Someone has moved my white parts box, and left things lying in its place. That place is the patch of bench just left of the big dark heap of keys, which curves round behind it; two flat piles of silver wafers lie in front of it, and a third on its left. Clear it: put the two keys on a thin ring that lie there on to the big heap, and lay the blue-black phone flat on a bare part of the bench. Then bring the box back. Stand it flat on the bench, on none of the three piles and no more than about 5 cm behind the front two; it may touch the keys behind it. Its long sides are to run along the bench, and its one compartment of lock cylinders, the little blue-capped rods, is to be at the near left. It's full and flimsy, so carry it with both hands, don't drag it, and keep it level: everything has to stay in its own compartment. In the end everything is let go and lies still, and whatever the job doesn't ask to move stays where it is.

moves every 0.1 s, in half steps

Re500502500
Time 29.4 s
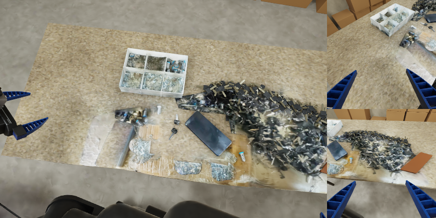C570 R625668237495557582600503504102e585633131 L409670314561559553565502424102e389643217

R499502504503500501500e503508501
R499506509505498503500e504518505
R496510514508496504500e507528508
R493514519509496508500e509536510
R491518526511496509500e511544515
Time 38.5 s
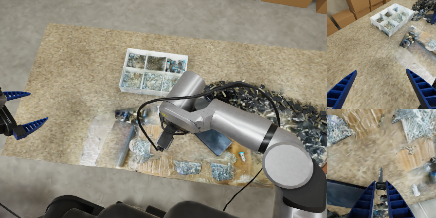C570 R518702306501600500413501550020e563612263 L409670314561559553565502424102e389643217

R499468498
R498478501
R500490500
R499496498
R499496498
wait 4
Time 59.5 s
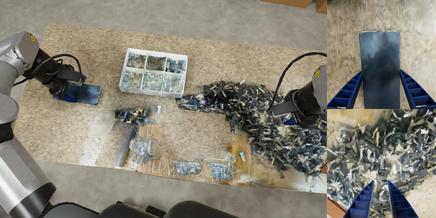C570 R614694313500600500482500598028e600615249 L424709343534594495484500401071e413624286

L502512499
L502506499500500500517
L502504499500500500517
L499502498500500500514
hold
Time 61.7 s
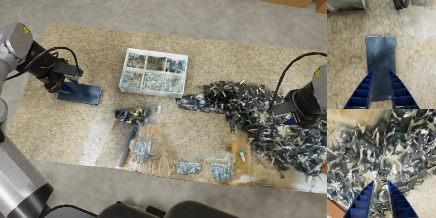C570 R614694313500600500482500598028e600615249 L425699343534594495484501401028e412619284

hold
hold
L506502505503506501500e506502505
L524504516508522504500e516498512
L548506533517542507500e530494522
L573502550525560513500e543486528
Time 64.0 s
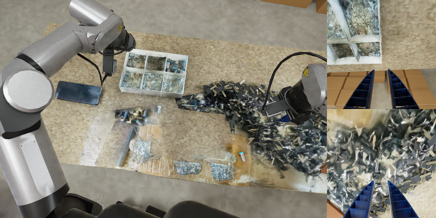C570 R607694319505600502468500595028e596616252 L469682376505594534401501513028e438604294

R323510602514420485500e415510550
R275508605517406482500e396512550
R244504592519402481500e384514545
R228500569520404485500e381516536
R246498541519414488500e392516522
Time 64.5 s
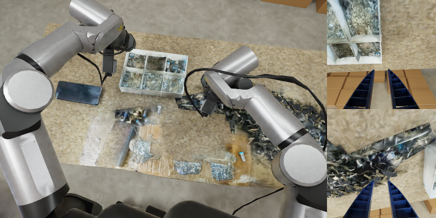C570 R549695342510596526408499540028e571619263 L469682376505594534401501513028e438604294

R293496515516434491500e413512511
R370498501509460495500e447508504
R447498498504484499500e479502500
R490498501
hold
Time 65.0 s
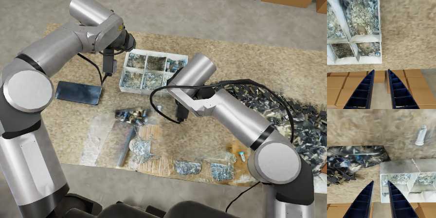C570 R526695342505594533401500516028e560620264 L469682376505594534401501513028e438604294

hold
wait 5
R501510502 L501512502
R501518504 L501524504
R503526501 L499532503
R503522501498498501500 L497526503
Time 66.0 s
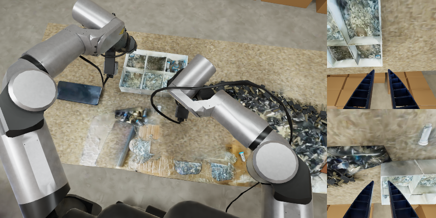C570 R526698343505594534401500516028e560622264 L469686376505594534401501513028e439606294

R501522502 L497526503e490530507
R499522503 L499528504e488536508
R498524501 L501530504
R500522500 L499526503
R500514500 L499522504
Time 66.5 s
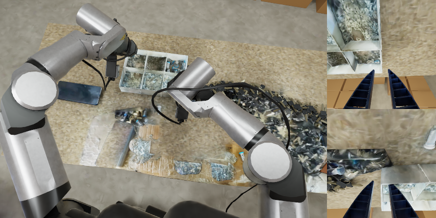C570 R526702344505594534401500515028e559625264 L469692377505594534401500513027e438612296

R500506500 L499520504
L501520502e493528504
L501518502e491530505
R499502498 L501516502
L497514503
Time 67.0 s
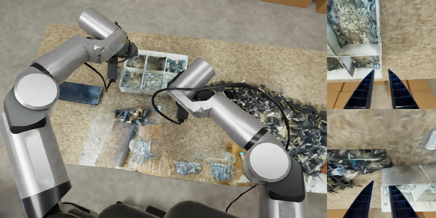C570 R527703344505594534401500515028e559625264 L469697378505594534401500513027e437616297

L501512502
L501510502
L499510503
L499510503
L501510502
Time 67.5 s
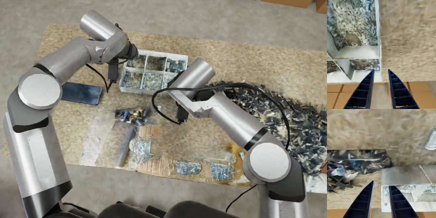C570 R527703344505594534401500515028e559625264 L469699379505594534401500513027e438618297

L501508502e496516501
L498508501e496516501
L500508500
L498508501
L499508503
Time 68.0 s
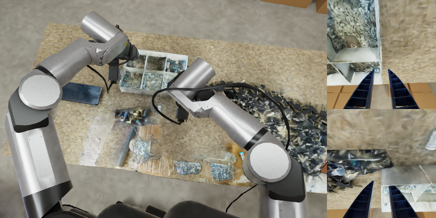C570 R527703344505594534401500515028e559625264 L469701379505594534401500513027e438620298

L499508503
L499508503
L501508502
L500508500
L500508500
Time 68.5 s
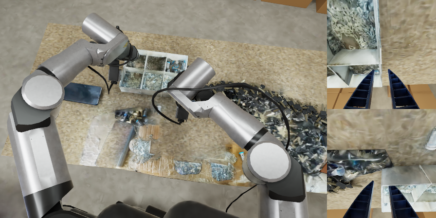C570 R527703344505594534401500515028e559625264 L469703379505594534401500513027e438621298

L500506500
hold
hold
hold
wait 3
R500500500500500500472 L500500500500500500472
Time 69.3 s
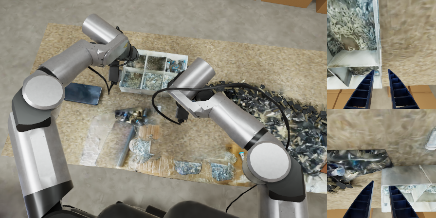C570 R527703344505594534401500515021e559625264 L469703379505594534401500513021e438621298

R500500500500500500472 L500500500500500500472
R500500500500500500487 L500500500500500500486
hold
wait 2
R502488499 L498488501
R502476499 L498476501
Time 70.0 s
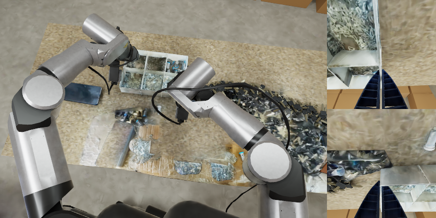C570 R526702344505594533401500515003e559624264 L470703379505594533401500513003e438621298

R501468502 L499466503
R502464506 L500460506
R501474504 L500472506
R501474504 L500472506
R501468504 L499468504
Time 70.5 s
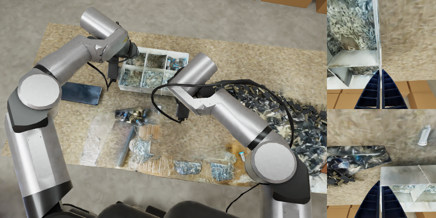C570 R526696343505594533401500515003e559621264 L470697378505594533401500514003e438618298

R502462506 L500460506
R502462506 L497460505
R500474506 L497472505
R501486504 L500484506
R501494504e499486498 L499492504
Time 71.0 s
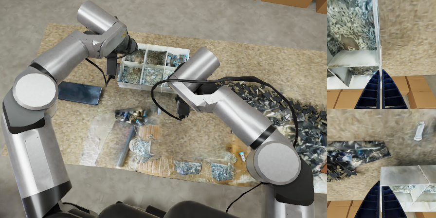C570 R526691343505594533401500515003e559619264 L470692379505594533401500514003e438616297

R501494504e497488499 L499492504
R504492505 L499492504
R502494506 L499492504
R502494506 L499492504
R502494506 L499492504
R502494506 L499492504
R502494506 L499492504
R502494506 L499492504
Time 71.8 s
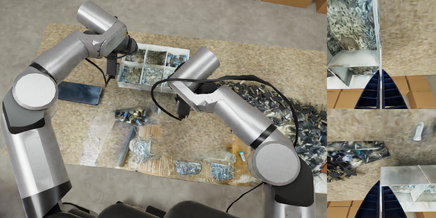C570 R526691344505594533401500515003e559617264 L470692379505594533401500514003e438616297

R501494504 L499494504
R501496504 L499496504
R501496504 L499496503
R503496503 L501496502
R503496503 L501496502
R503496503 L501496502
R503496503
R503496503
R501496504
hold
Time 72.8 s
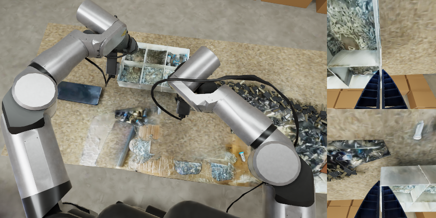C570 R526691344505594533401500515003e560617264 L470691379505594534401500513003e438616297

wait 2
R508498491 L505500490
R513498481 L510500480
R517500476 L515502474
R517502474 L515502474
R515502474 L513502475
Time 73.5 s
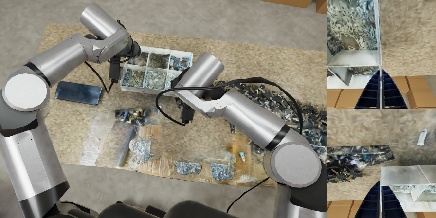C570 R529690339505594533401500515003e567614263 L473690374505594534401501513003e435613296

R516502476 L512502473
R516502476 L512502473
R517502474 L514502472
R512500484e517482493 L509502482
R512502484e517482493 L507502483
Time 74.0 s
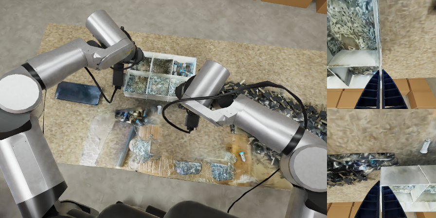C570 R532691333505594533401500515003e574611261 L476691368505594534401501513003e432611294

R515500481 L512502479
R517500476 L515502474
R517500476 L512502473
R515500474500498500499 L512502473
R515500474 L512502473
